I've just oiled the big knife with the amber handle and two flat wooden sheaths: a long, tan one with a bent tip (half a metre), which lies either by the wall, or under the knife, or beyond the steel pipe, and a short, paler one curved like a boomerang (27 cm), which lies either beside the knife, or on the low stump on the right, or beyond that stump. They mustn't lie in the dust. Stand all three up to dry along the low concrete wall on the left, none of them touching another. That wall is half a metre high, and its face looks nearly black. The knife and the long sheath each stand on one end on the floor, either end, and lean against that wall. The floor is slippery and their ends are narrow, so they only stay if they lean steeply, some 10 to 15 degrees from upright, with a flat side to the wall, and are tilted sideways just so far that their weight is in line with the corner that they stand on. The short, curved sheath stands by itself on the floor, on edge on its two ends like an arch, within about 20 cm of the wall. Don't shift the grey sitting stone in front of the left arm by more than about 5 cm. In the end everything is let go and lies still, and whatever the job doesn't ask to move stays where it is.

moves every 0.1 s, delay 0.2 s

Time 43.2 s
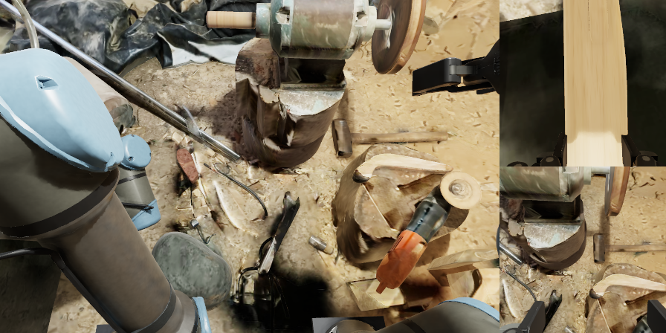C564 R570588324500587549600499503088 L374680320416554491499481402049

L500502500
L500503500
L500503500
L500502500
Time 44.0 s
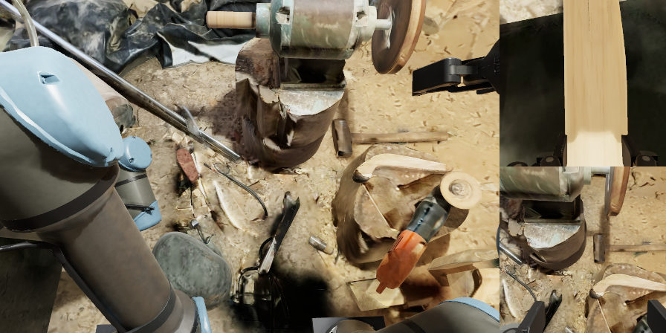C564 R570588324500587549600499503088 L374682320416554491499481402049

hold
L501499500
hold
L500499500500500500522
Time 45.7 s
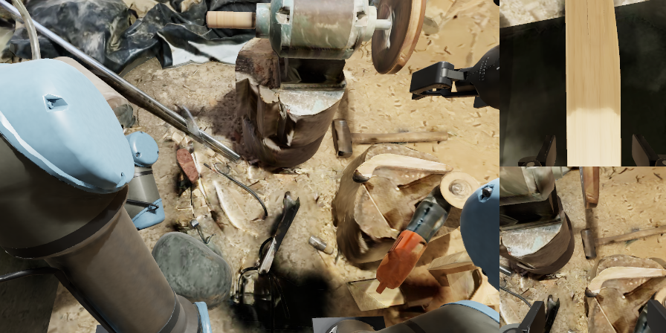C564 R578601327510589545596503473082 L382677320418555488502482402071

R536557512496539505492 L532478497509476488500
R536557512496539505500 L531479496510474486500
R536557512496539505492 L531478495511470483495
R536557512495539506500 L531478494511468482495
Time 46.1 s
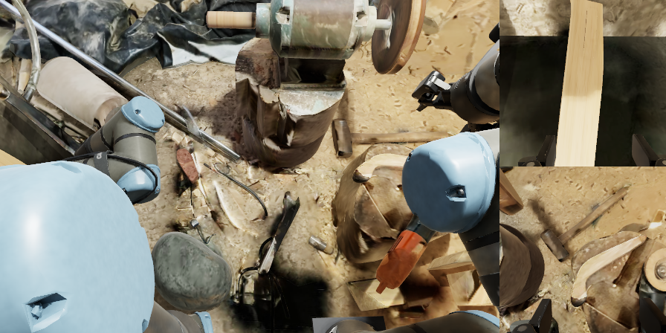C564 R591621332523592531571506430074 L394668319432568473526489404071

R536557512495540506493 L531478495511466482493
R535557512495539506500 L531478495512466483500
R534556512496538506493 L531478495512466482500
R533555512496538505495 L532478495512467482500
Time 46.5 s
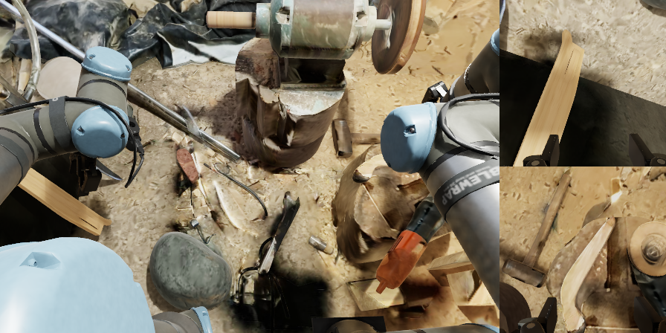C564 R604642336527596512529504404067 L406661317463585462561491421064

R529547510497533504494 L532478496511467482500
R524539509497528504500 L532477496511467482500
R513521505499515503500 L531477496511466482495
R506509503499506501500 L531477497511466482495
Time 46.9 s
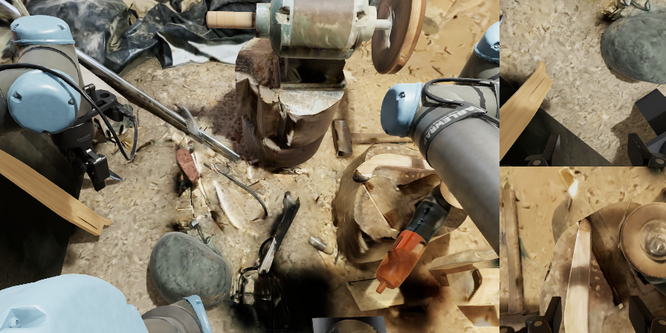C564 R615660340523597497486501401061 L417653316499594466586483451064

L530478497511467483493
L530479497511468483500
L526482497509473485500
L522484498508477487500
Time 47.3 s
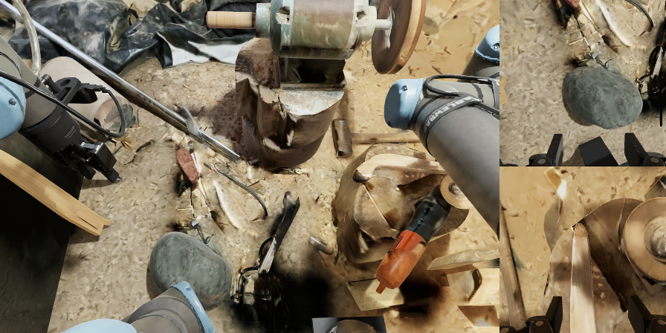C564 R616662341522597495481500402061 L428645315530594487594468486056

L512491498504487493500
L505496499502494497500
hold
hold
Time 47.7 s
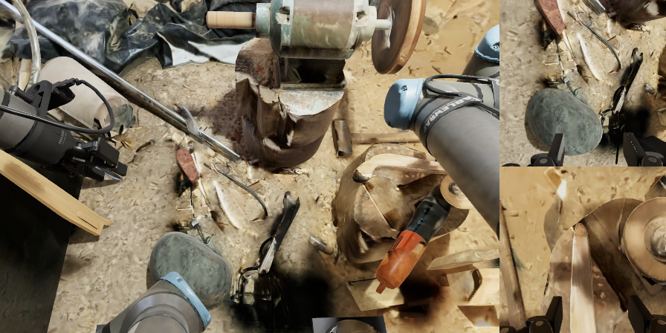C564 R616662341522597495481500402061 L434641314542591501591458502056

hold
R500518504
R500536507
R501555509500499500500
R501560508
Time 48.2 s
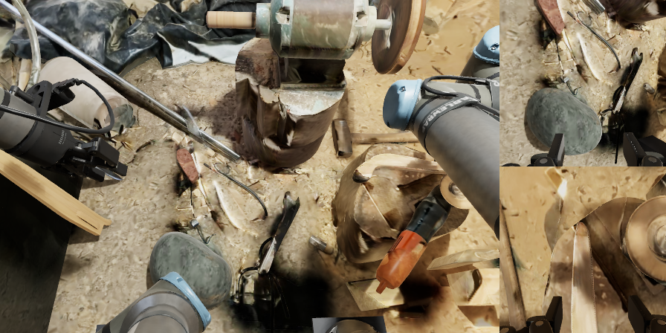C564 R616668342522597495481500402061 L434641314542591500591458502056

R501555505
R500545502
R500527500
R500518499
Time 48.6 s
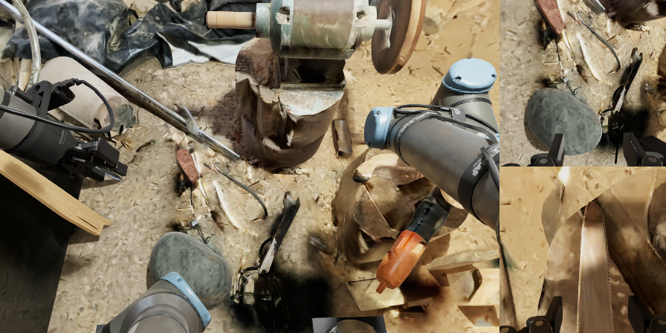C564 R617687344522597496482500402061 L434641314542591500591458502056

R500506499500500500460
R500503499500500500460
R500500500500500500460
R500500500500500500460
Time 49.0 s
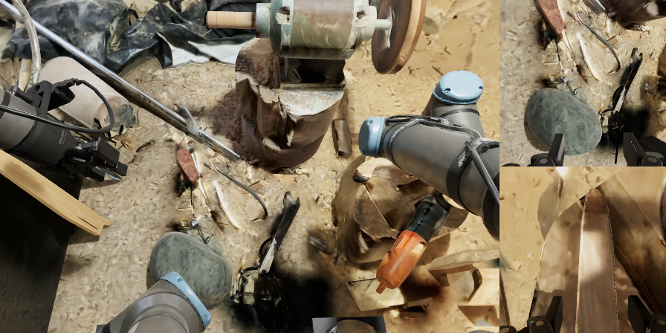C564 R616691344522597495482500402044 L434641314542591500591458502056

R500500500500500500470
R500500500500500500470
R499486500500500500470
R498473500
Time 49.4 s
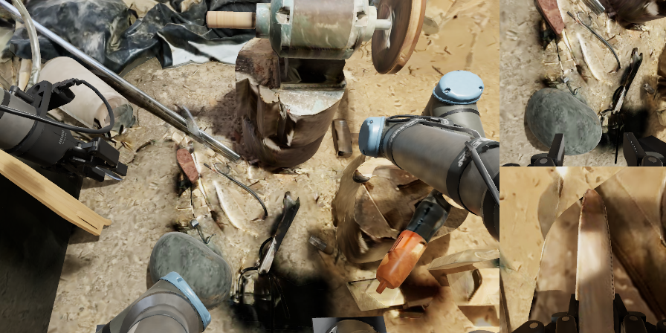C564 R616691344522597495482500402030 L434641314542591500591458502056

R488457499502498501490
R479453497502496502490
R459462492505490505490
R446476489506486507490
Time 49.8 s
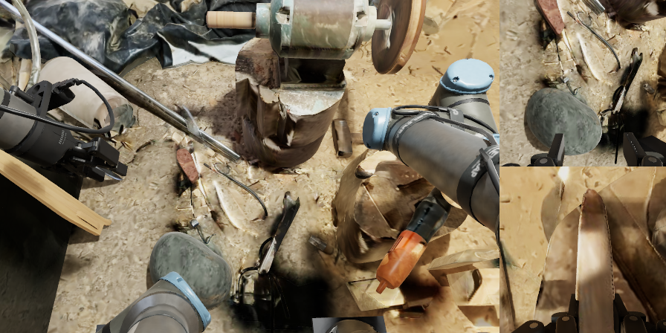C564 R613679344521598497484500401030 L434641314542591500591458502056

R431492485508481509490
R427498484509479510490
R423502481509477510490
R424502482509478510490
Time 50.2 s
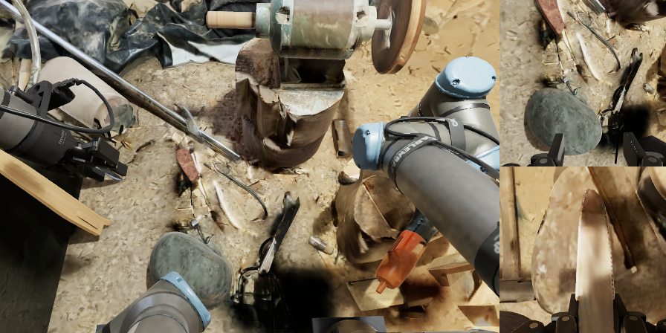C564 R590674339511599509505508400030 L434641314542591500591458502056

R423501482509478510490
R424502482509478511490
R423502484510477511490
R423502486509478511490
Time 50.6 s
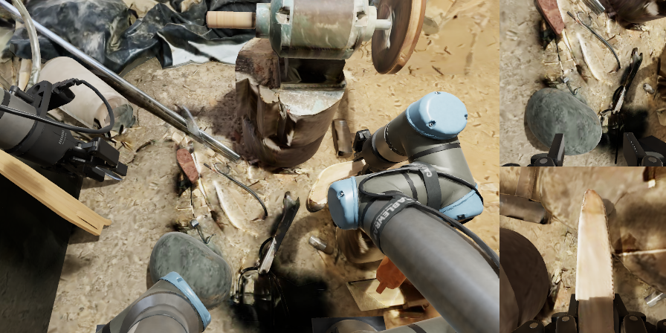C564 R562674332493598521531522407030 L434641314542591500591458502056

R422502491509478511490
R422501495509478510490
R422502498510477510490 L513509497500500496500
R421502499510477510490 L526518494500500492500
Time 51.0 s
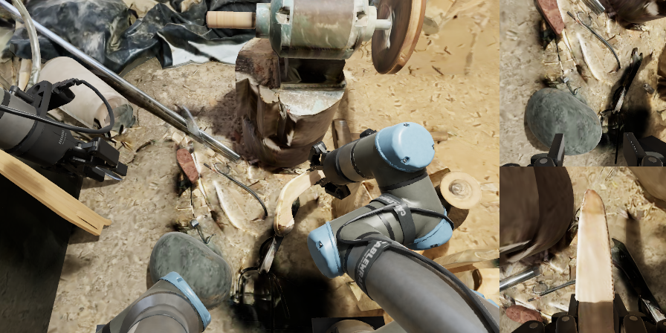C564 R534675329473592527551538423030 L434641314542591500591458502056

R421503500509477511490 L543530491500500487500
R421503500509477511490 L550534490501500485500
R422502501509477511490 L555537489501500484500
R422502500509477511490 L554537489501500484500
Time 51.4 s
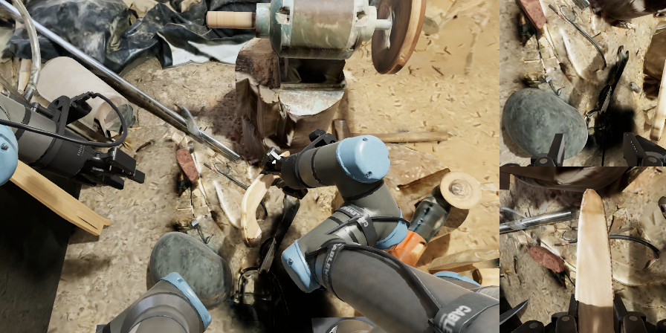C564 R505676328453584527564553445030 L447650311555584501584445503056

R433502500508481509490 L547532490500500486500
R444502500507484508490 L540528491500500488500
R469500500504491504490 L523515495500501493500
R487500500501496502490 L510506498
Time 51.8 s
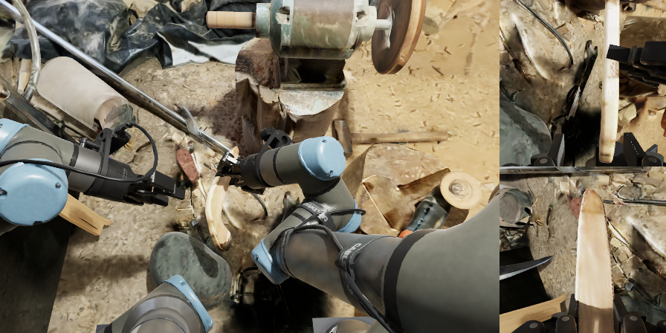C564 R480677328438575522568566468030 L464662308569572501572431503056

hold
hold
hold
hold
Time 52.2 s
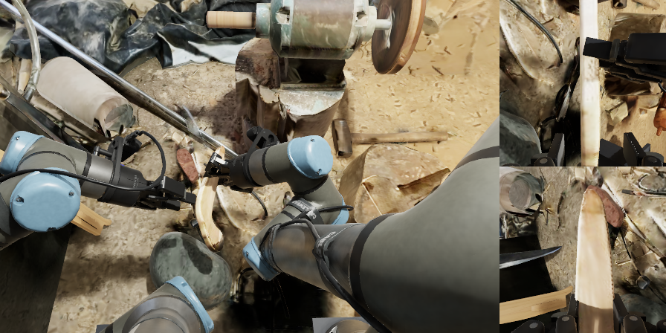C564 R477677328436574520568567471030 L467663307571570501570429502056

L508509501
L517517501
L524524500500500500495
L524523500500500500495
L518518499500500500489
L512511500500500500494
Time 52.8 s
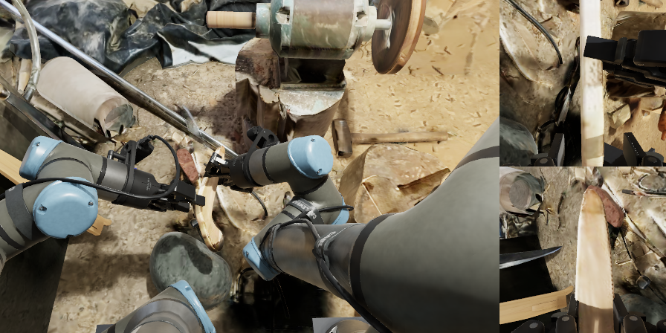C564 R477677328436574520568567471030 L473670308571571501571429501051

L505504500500500500460
L502501500500500500460
L500500499500499500460
L500500499500499500472
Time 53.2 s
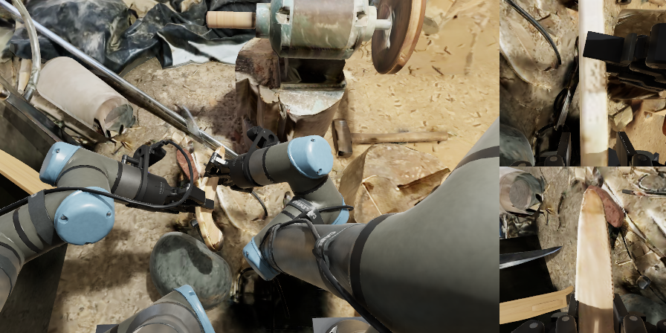C564 R477677328436574520568567471030 L476673308571571501571429501028

L500500500500500500477
L501501500500500500477
L500501500500500500477
hold
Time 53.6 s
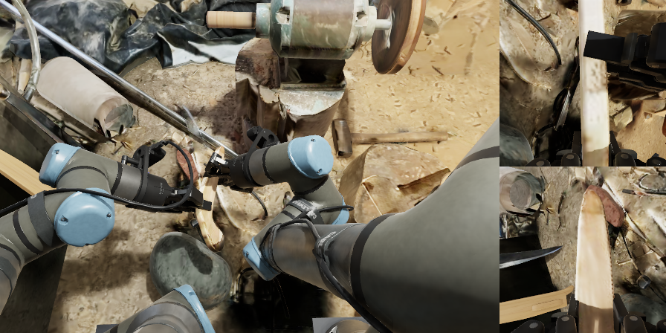C564 R477677328436574520568567471030 L476673308571571501571429501023

hold
hold
R500499500500500500526
R500499500500500500526
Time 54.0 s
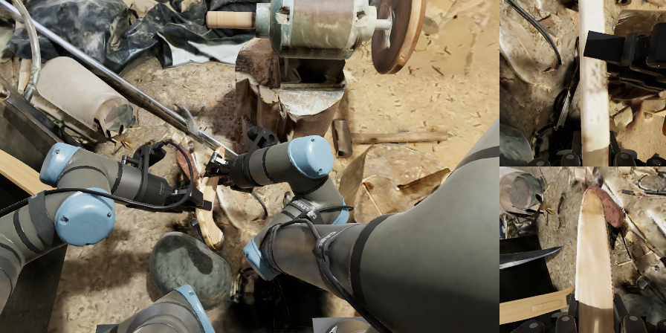C564 R477677328436574520568567471030 L476673308571571501571429501023

R500499500500500500526
R500500500500500500519
R510489497500500500506 L494503501
R520477493 L488507501500500502490
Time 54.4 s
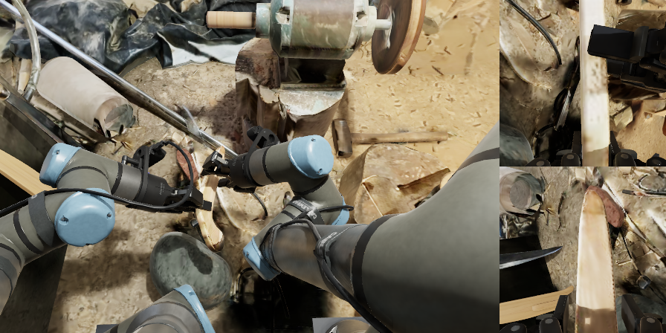C564 R477676328436574520568567471056 L476673307571571501571429502023

R535460489 L470512501499500508490
R541453487 L457514500499500514490
R541454487 L440514499499500520490
R536460488 L432513498499500523490
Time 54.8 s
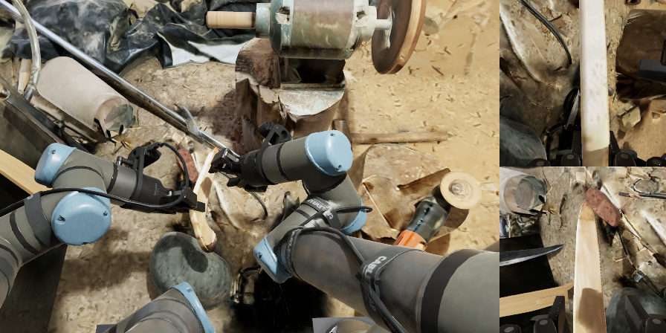C564 R487664325436574520568567471056 L467677307564576500576436502023

R521478493 L426513498499500525490
R509491498 L426513498499500525490
L426513498500501526490
L426513497499501526490
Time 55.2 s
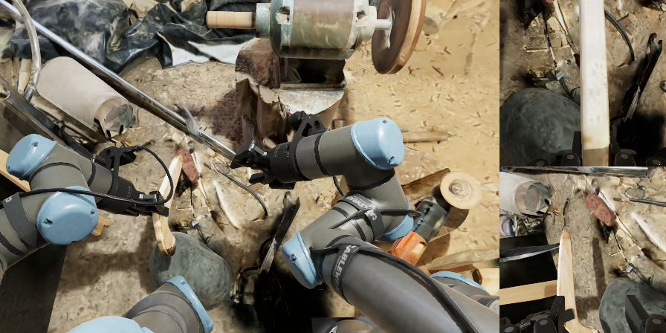C564 R496654322436574520568567471056 L442682306539592499592461503023

L431518496499501524490
L435522496499500521490
L450536495499500515490
L461547494499500510490
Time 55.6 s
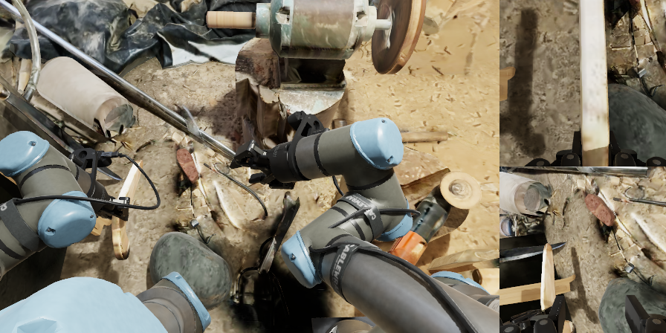C564 R496654322435574520568567471056 L416688305509600498600491502023

L477561494500500504490
L483566494
L490563495
L492557496
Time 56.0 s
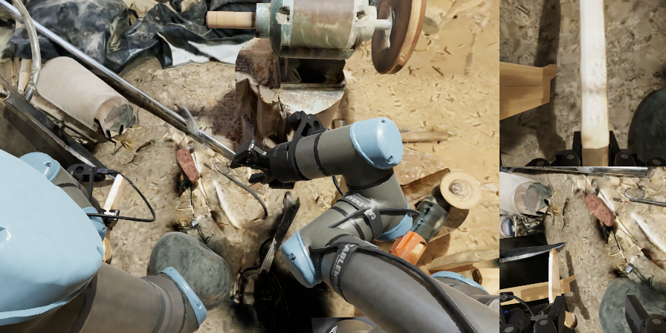C564 R496655322436574520568567471056 L405707303500600498600500502023

L496541498
L499530498
L500516500
L500511500
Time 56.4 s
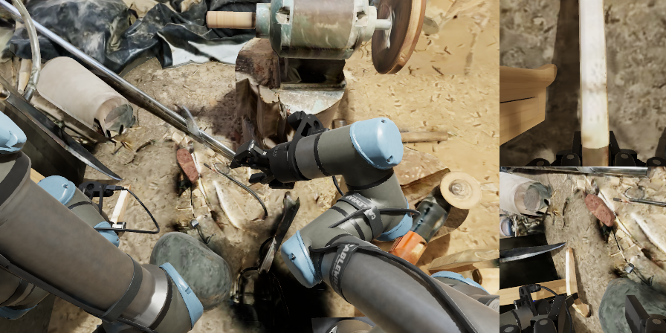C564 R496655322436574520568567471056 L402724302500600498600500502023

L500505501
L500502501
hold
hold
